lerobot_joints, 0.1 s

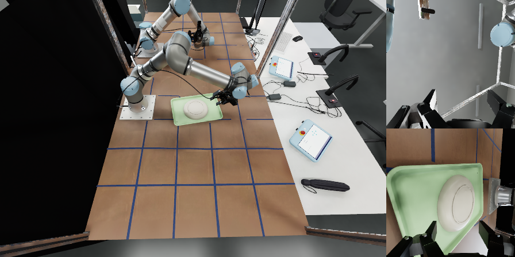R joints 79 -41 58 -60 -99 82, 576 -391 96, -74 0 -67, -67 -1 74, 73. L joints -84 -140 -94 -213 53 -6, 478 125 357, 2 -60 80, 3 -80 -60, 88. Camera 408 -1135 988, 1 50 -87, 100 -1 1
{"right_j1.pos": 78.8, "right_j2.pos": -40.7, "right_j3.pos": 57.7, "right_j4.pos": -60.5, "right_j5.pos": -99.4, "right_j6.pos": 81.8, "right_grip.pos": 83, "left_j1.pos": -84.2, "left_j2.pos": -140.3, "left_j3.pos": -93.7, "left_j4.pos": -213.0, "left_j5.pos": 52.8, "left_j6.pos": -5.7, "left_grip.pos": 100}

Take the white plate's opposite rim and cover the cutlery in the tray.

{"done": true}
